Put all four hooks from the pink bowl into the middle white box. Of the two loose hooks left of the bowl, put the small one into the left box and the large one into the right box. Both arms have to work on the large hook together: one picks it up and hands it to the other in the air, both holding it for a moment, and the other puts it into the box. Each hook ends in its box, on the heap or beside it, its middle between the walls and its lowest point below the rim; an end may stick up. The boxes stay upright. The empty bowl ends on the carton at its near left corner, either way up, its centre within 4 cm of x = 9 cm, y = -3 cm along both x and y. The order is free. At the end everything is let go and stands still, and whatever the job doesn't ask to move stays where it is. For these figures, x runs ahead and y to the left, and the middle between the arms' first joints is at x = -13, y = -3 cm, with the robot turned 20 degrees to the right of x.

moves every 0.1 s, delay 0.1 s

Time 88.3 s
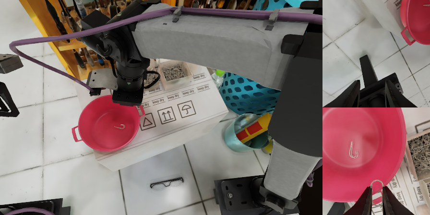C564 R485612309486599501511500599011 L425593290524597492592474471027

R516504525501528501500
R515504527501528501500
R514505527501528500500
R514505527502528500500
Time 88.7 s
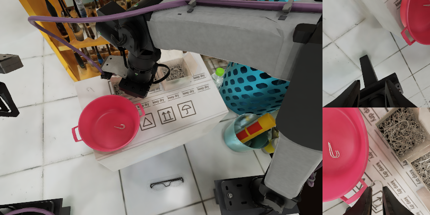C564 R490612315486599504535501594011 L425593290524597492592474471027

R513505527502528500500
R511505528502528500500
R509505530502528500500
R506505533502528500500
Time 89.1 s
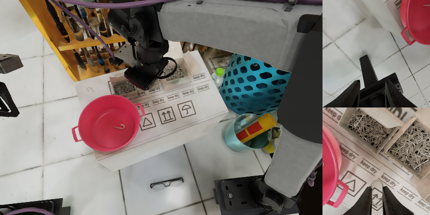C564 R495611323488599509561501579011 L425593290524597492592474471027

R504508534501528500500
R505516532500528499500
R507521530498528497500
R506528527498524497500
